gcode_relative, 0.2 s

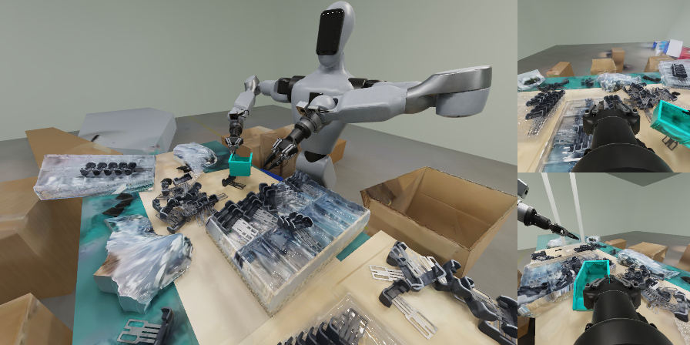R 396 -263 203, 76 52 -39, 56 -83 0, 2. L 491 0 271, 78 -29 -56, -35 -94 1, 28. Camera 986 318 582, -70 -51 -50, -58 81 0

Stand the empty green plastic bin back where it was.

T1 G91 G1 X-37.7 Y-39.6 Z-9.5 A-0.2 B0.4 C-11.0 S0.0
T2 G91 G1 X-0.1 Y-0.3 Z0.3 A0.0 B0.0 C0.0 S28.2
